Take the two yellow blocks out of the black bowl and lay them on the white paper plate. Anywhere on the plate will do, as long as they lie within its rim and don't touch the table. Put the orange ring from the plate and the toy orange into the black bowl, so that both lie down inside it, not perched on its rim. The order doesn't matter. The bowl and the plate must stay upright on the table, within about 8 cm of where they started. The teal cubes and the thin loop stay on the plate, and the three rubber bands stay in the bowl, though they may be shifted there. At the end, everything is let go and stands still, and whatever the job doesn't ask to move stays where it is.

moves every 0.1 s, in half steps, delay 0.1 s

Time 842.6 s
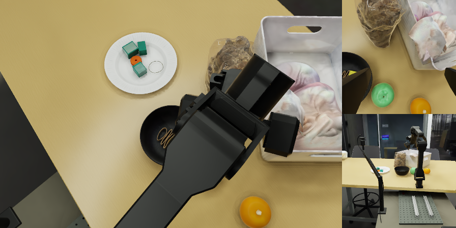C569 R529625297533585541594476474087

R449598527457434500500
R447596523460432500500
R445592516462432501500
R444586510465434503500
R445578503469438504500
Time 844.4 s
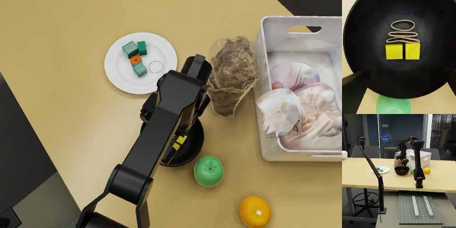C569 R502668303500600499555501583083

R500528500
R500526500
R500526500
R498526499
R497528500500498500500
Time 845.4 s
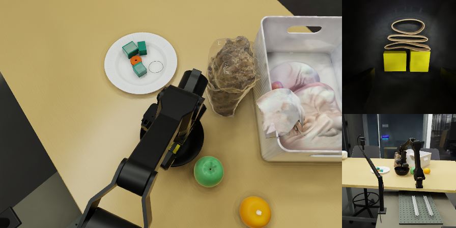C569 R502681302500600499553501585077

R500526500
R499526502
R500524503
R502520501
R500514500
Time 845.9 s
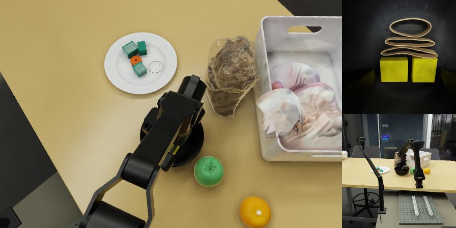C569 R502687302500600499553501585077

R499510502
R499504502500500500472
R500502500500500500472
R500502500499500502485
R500500500500500500495
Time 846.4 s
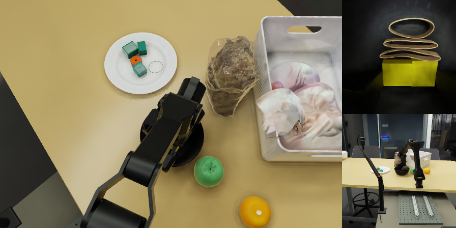C569 R502689302500600499553501585055

R500500500500500500495
R500500500500500500495
R500476500500500500505
R500454500
R485430519503508500500
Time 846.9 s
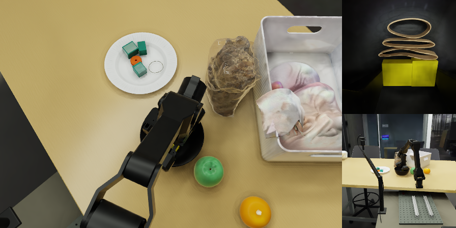C569 R502686302500600499553501585056

R473422535503516502500
R459428554504524501500
R453436562504528501500
R449442567503530502500
R453442565505532504500
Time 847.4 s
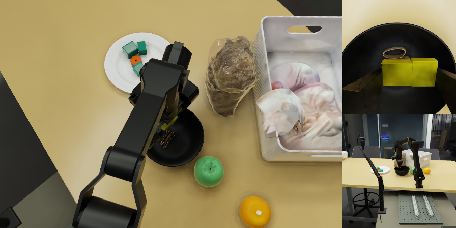C569 R494669314500600501567499574056

R461456551503526502500
R471466538503518502500
R485484519500508500500
R495494506
hold
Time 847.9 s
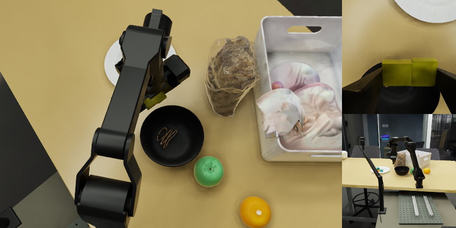C569 R487661323499600503578498563056

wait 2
R499498502
R498502506500506500500
R497504510502514501500
R493506520502520501500
R489508524503524500500
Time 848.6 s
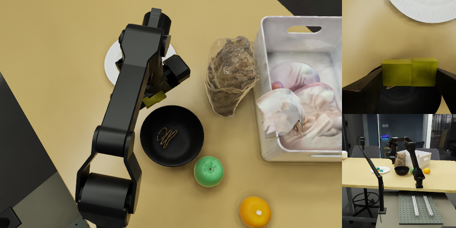C569 R486662325500600504582498557056

R487510530503528500500
R486514532503532500500
R483514535503538500500
R478514539504540501500
R477516540504542501500
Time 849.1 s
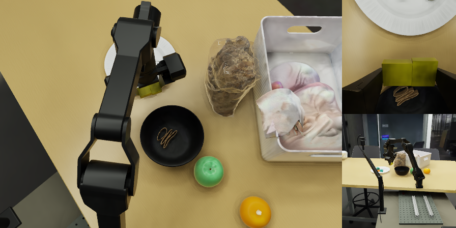C569 R483665332502600506594496533056

R474518541506544502500
R473520542506546502500
R473522542506546502500
R470522540506546502500
R471522538508546503500
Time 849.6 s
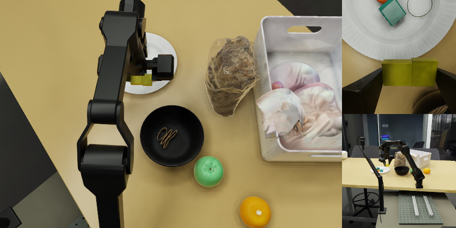C569 R477670342505599509600496494056

R471522535508544503500
R472520534508540503500
R471520531508538503500
R474518528506536505500
R476518525505532504500
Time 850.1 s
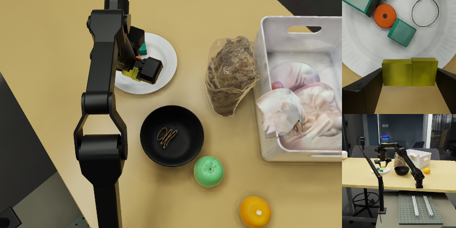C569 R469676350507599513591499459056

R477516520506526502500
R484514515504520501500
R486510512503516502500
R492506507502510501500
R498502503
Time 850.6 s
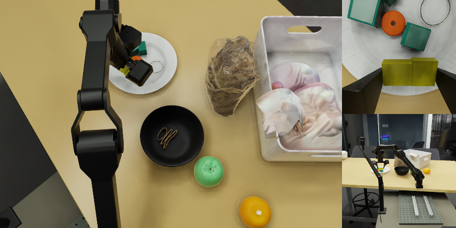C569 R465679354508598515581502442056

hold
hold
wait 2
R497510500500502500500
R497522498500506497500
R498528499
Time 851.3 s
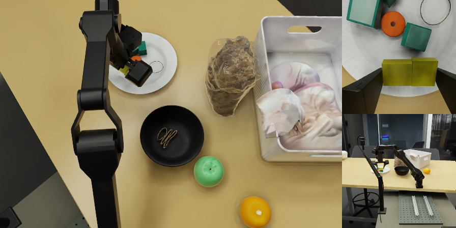C569 R465681354509598515580502440056

R500526500
R500522500
R498522499
R500514500
R500510500
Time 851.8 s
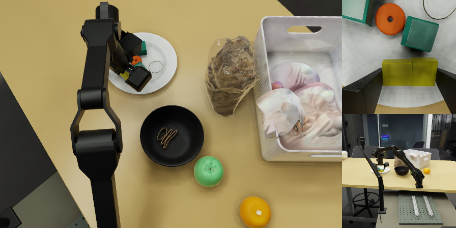C569 R464687354510598515579501439056

R500502500500500500514
R500502500500500500513
R500502500500500500509
hold
hold
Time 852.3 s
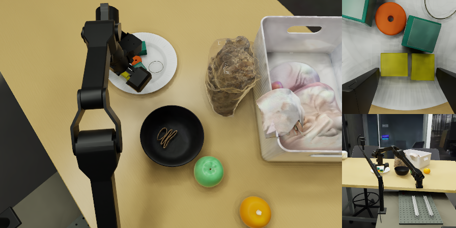C569 R464687354510598515579501439067

hold
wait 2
R500478500500496500500
R503454502503490500500
R508452509506478499484
R509466514508468499484
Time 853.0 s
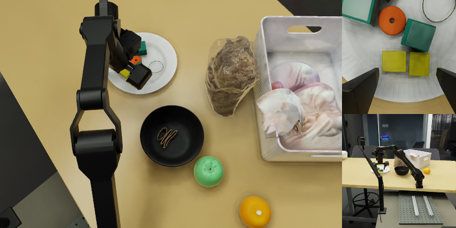C569 R465682354510598516582501443063

R509478514507462498493
R509486514507460498509
R509486514507460498500
R509488514507462498500
R510486513507462498500
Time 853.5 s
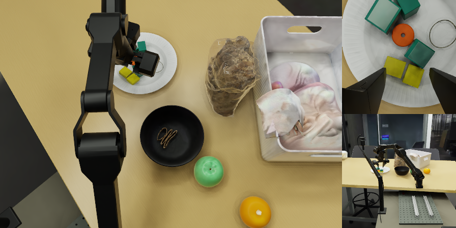C569 R468678358504597524596503472050

R510488513507462498500
R510486513507462498500
R509486514507462498500
R508484513508462499500
R509486514508462499500
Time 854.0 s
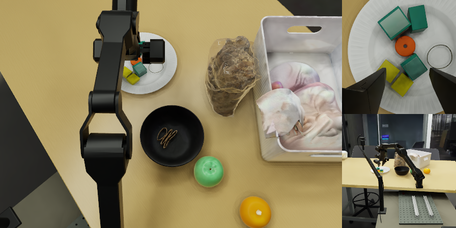C569 R470675361497596529600502505050

R507492510507470498500
R506492509505476496500
R502494504503488500500
R500496503
hold
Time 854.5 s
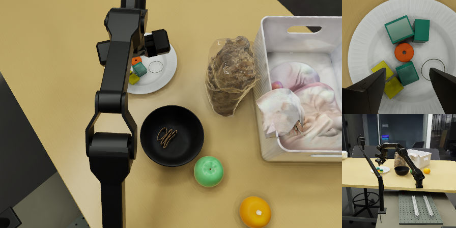C569 R472673363491594532597501525050

hold
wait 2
R499510504
R497520508
R496524509
R496526509
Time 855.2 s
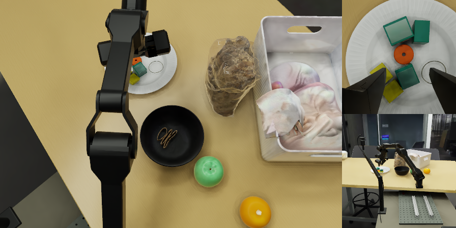C569 R472675364491594532597501525050

R498524509
R496524509
R496524509
R496524509
R497524510
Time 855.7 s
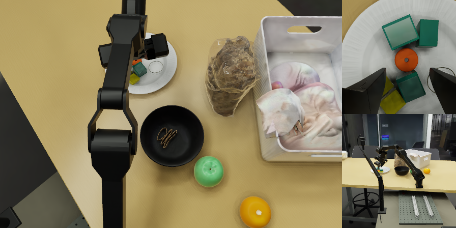C569 R471682367490594532597501525050

R498526509
R498526509
R497524508
R495522506
R498520506
